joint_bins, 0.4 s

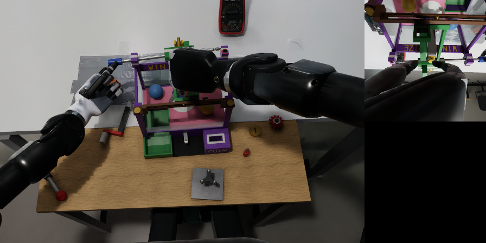R joints -113 -38 116 9 -30 -9 -13, 534 -16 247, 59 3 -81, -7 100 -1, 24, tips -6 88 168, -6 137 177, -16 97 119, -34 98 119, -51 98 109. L joints -60 46 -66 14 -119 -6 18, 607 154 193, 53 -73 43, 69 8 -71, 15, tips -14 99 168, -14 141 176, 1 103 122, 22 107 121, 38 110 118. Camera 149 -7 872, 40 1 -92, -3 -100 -3

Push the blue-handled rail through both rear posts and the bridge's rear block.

128 128 128 128 128 128 128 81 128 128 128 128 128 128 128 128 128 128 128 128 128 128 128 129 130 129 129 127 128 128 0 128 128 128 128 128 128 128 128 128 128 128 128 128 128 128
